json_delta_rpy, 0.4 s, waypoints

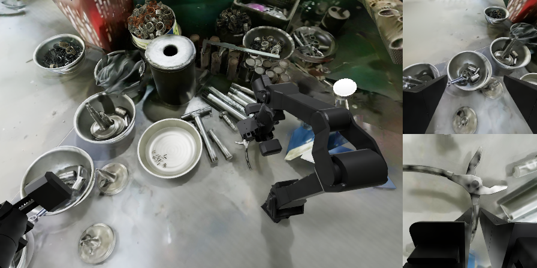R 209 -348 40, -3 0 -100, 91 -42 -2, 8. L 349 240 286, 74 3 -67, 4 -100 0, 86. Camera 90 -4 690, 35 -27 -90, -61 -79 0

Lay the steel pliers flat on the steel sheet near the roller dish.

{"right": {"position": {"x": -13.1, "y": 82.0, "z": 96.7}, "rotation": {"roll": 0.2, "pitch": 0.1, "yaw": -0.2}, "grip": 0.00}, "left": {"position": {"x": -0.1, "y": 0.0, "z": -0.3}}}
